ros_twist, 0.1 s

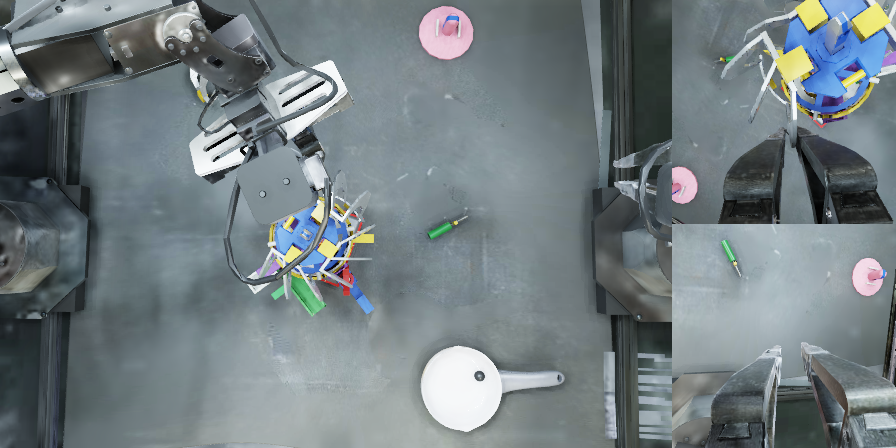R 75 -290 247, 19 41 -89, 96 10 25, 14. L 79 34 230, -36 -36 -86, -44 88 -18, 2. Camera -4 6 721, 6 0 -100, 0 -100 0

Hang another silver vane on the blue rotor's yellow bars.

right_twist: {linear: {x: 0.000, y: 0.000, z: 0.000}, angular: {x: 0.00, y: 0.00, z: 0.00}}
right_gripper: {position: 0.014}
left_twist: {linear: {x: 0.003, y: 0.012, z: -0.008}, angular: {x: -0.01, y: -0.02, z: 0.16}}
left_gripper: {position: 0.000}
